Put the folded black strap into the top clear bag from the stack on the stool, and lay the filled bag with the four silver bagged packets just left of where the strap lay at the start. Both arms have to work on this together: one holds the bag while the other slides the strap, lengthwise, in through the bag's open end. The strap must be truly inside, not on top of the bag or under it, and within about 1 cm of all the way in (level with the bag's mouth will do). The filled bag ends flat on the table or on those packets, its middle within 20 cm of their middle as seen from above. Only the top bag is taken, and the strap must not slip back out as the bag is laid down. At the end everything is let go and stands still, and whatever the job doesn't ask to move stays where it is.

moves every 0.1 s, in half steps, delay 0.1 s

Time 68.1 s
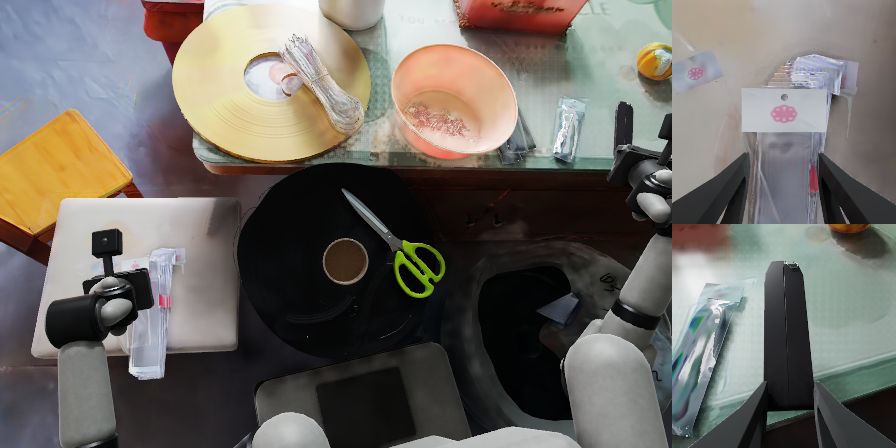C567 R663668361523552582597494476029e630677253 L433711299499589545598491520042e458662204

R485456503528486476490 L517434516524496475490e503502488
R487450503529486474490 L518430521526496475490e504502493
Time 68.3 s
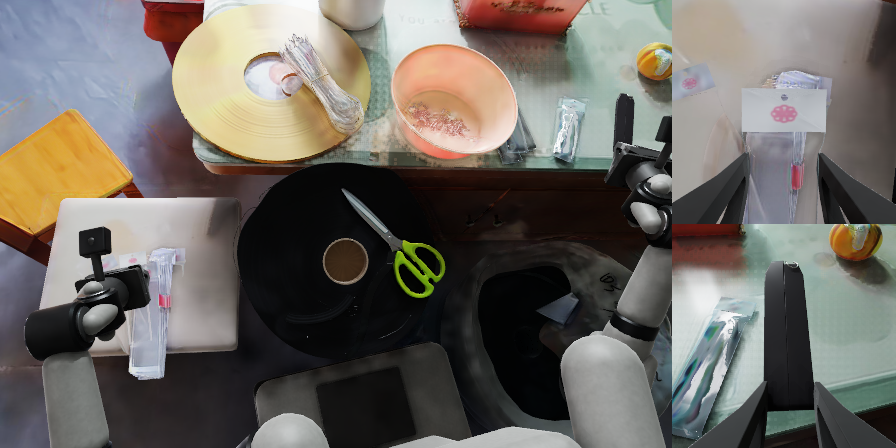C567 R661664361522542588598490481029e631678249 L434705300507585552596480520042e459663203

R485456503526486475490 L512428521526494477490
R483456502526486475490 L509426525528492478490
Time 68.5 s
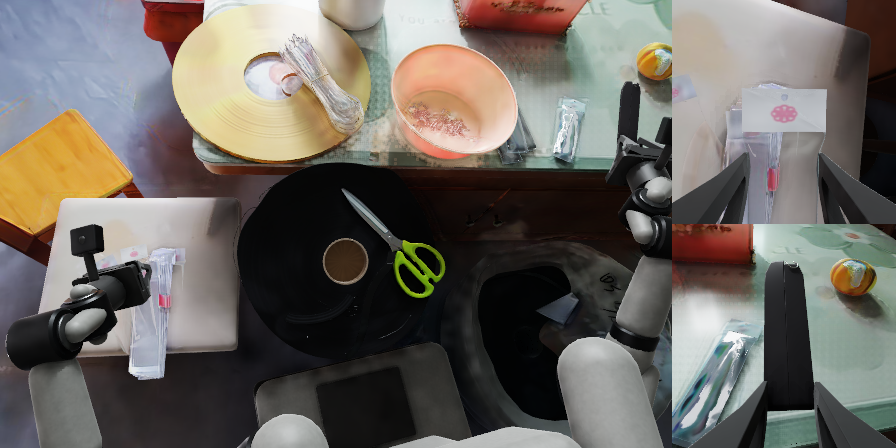C567 R659660362520530593597483484029e632679245 L436698302513580559594471519042e460664202

R481454502528486476490 L515430524528492476490
R481454502526486475490 L511426525528492476490e507508506
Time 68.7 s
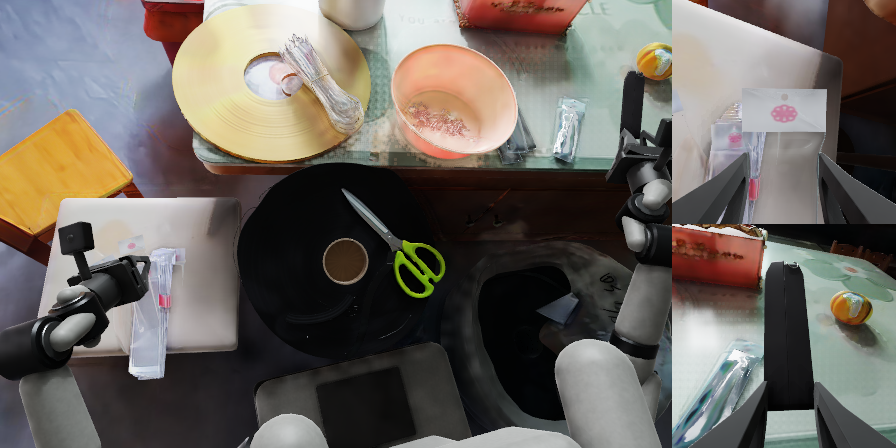C567 R657655363518519597596477487029e633680241 L438692304518573567590461519042e462666203

R477454501527484473490 L510426527528492478490e503502505
R473454500527484473490 L504426528527492480490
